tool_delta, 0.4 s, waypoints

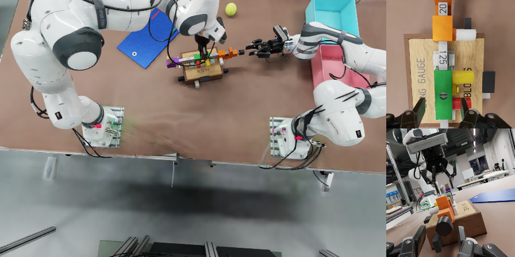R 308 924 640, -98 -2 -20, -19 32 93, 47. L 44 876 589, -1 100 0, 19 1 -98, 51. Camera 1035, 0 98 22, 100 0 0

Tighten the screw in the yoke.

R499500501500499499499 L506499524499500500501
